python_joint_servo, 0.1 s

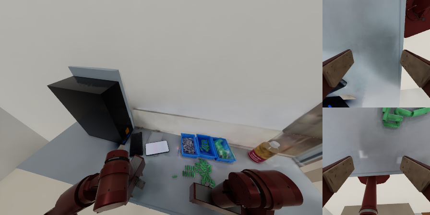R joints 160 -109 -99 -111 -19 143 17, 440 -180 47, 0 0 -100, -25 -97 0, 74. L joints 4 105 -34 -94 -38 127 35, 500 116 46, 0 0 -100, -93 37 0, 74. Base. Head 0 39. Camera 397 -1 588, 78 0 -63, 0 -100 1
right.servo_j([2.795, -1.901, -1.733, -1.938, -0.337, 2.493, 0.296])
right.gripper.move(0.074)
left.servo_j([0.062, 1.835, -0.597, -1.639, -0.669, 2.215, 0.613])
left.gripper.move(0.074)
base.move(0.000, 0.000, 0.000)
head.move(0.000, 0.677)

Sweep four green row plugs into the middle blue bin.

base.move(0.010, -0.002, 0.006)
head.move(0.000, 0.676)
